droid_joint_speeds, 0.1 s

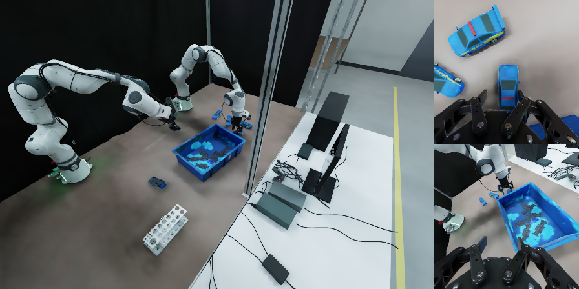R joints 40 8 6 -116 44 147 -45, 446 -1 312, 4 61 -79, 83 -46 -31, 78. L joints 9 37 -16 -108 16 142 -79, 620 472 30, -2 1 -100, 88 -47 -2, 78. Camera 1220 -664 1020, -43 61 -67, 82 58 0

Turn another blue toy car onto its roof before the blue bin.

[0.00, 0.03, 0.08, -0.01, 0.25, 0.13, -0.37, 0.12, 0.01, 0.00, -0.01, -0.01, 0.01, 0.01, -0.01, 0.16]
